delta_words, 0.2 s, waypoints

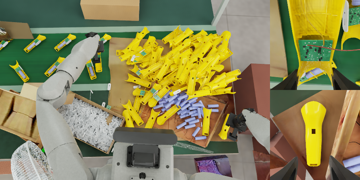R 553 1301 292, 0 100 0, -89 0 46, 45. L -243 1314 787, -3 97 22, -99 0 -14, 47. Camera 1391, 0 93 36, 100 0 0

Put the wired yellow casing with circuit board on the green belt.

R right 0 tipaway 0 open 1 L left 8 down 39 away 19 tipaway 0 close 11
